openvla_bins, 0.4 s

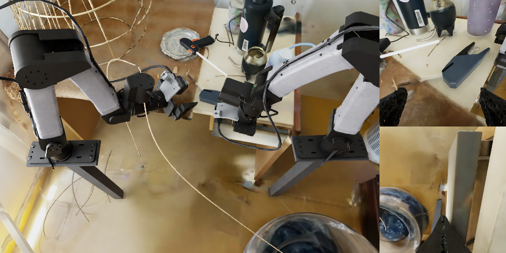R 161 9 856, -10 43 90, 20 -88 44, 0. L -7 -108 827, 82 -26 51, 45 84 -29, 90. Camera 748, -2 -44 -90

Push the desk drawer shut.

129 128 128 128 128 128 0 128 128 128 128 128 127 245
